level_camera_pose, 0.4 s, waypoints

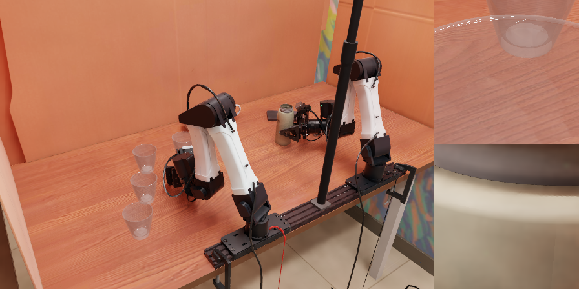R 269 706 1297, -95 15 26, 26 -1 97, 91. L -115 740 1055, -22 29 93, 97 0 23, 91. Camera 782, 0 52 85, 100 0 0
R567677574405515526526499597091 L471685514478529593597500523091

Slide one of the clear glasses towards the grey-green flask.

R567678576406515529530502595091 L472686513477530593597500524085
